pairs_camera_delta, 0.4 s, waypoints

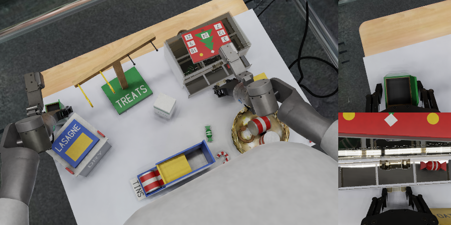R 169 -86 1054, -23 -20 95, 89 -44 12, 35. L -339 -1 998, -13 -22 97, 97 -25 7, 63. Camera 1012, 0 -27 -96

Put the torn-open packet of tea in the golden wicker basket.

R: position x=+2 y=+4 z=-1 rotation rx=-0.1 ry=+0.1 rz=+0.0 grip=-35 | L: position x=+0 y=+0 z=+0 rotation rx=+0.0 ry=+0.0 rz=+0.2 grip=-40
